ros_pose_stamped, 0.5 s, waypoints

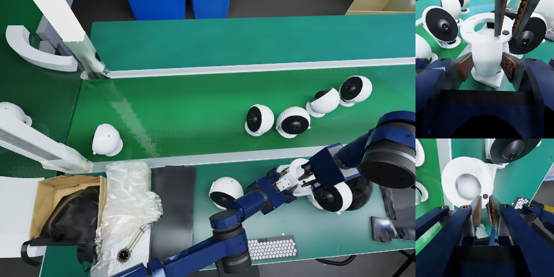R 490 -301 162, -4 4 -100, -96 -27 3, 13. L 500 -268 119, 35 -70 -63, -89 -46 1, 44. Camera 367 1 780, 40 -2 -92, -3 -100 1
right_pose: {position: {x: 0.4901, y: -0.3009, z: 0.1625}, orientation: {x: -0.795, y: 0.606, z: 0.026, w: 0.003}}
right_gripper: {position: 0.0129}
left_pose: {position: {x: 0.5002, y: -0.2678, z: 0.1191}, orientation: {x: 0.771, y: -0.468, z: 0.367, w: 0.230}}
left_gripper: {position: 0.0437}

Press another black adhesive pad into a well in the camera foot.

right_pose: {position: {x: 0.4853, y: -0.3034, z: 0.1681}, orientation: {x: -0.794, y: 0.607, z: 0.026, w: 0.004}}
right_gripper: {position: 0.0141}
left_pose: {position: {x: 0.5007, y: -0.2681, z: 0.1199}, orientation: {x: 0.773, y: -0.465, z: 0.363, w: 0.233}}
left_gripper: {position: 0.0377}
